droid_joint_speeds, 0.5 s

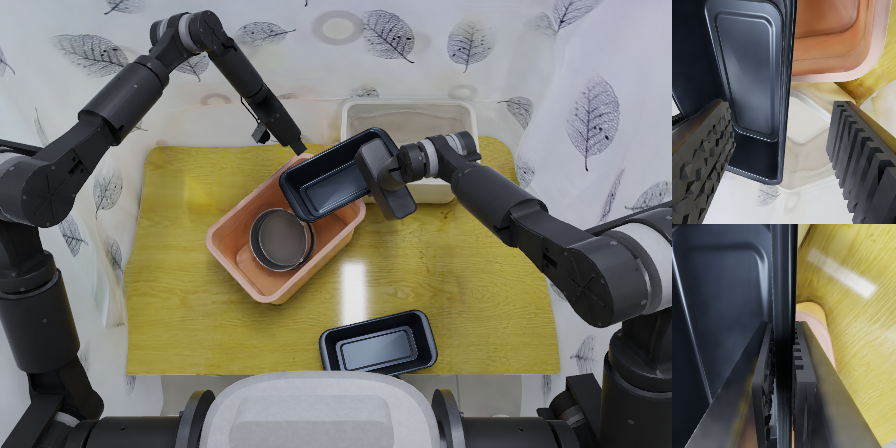R joints 50 102 105 90 4 31 77, 476 -92 269, 27 14 -95, -83 -46 -30, 7. L joints -49 94 71 -67 -15 -76 44, 551 63 337, -15 -38 -91, 81 48 -33, 41. Camera 73 -32 1182, 34 1 -94, 0 -100 -2

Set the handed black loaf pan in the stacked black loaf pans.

[0.01, -0.03, 0.04, 0.05, -0.07, -0.08, 0.01, 1.00, 0.01, -0.01, -0.04, 0.00, 0.05, 0.00, -0.03, 0.50]
